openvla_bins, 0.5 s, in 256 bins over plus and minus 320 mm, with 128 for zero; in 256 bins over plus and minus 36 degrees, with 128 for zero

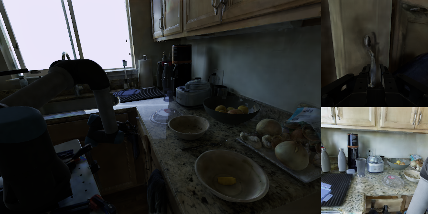R -186 174 1085, 85 33 41, -43 88 18, 17. Camera 424, -4 -93 -37

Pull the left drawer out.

117 130 125 128 128 128 51
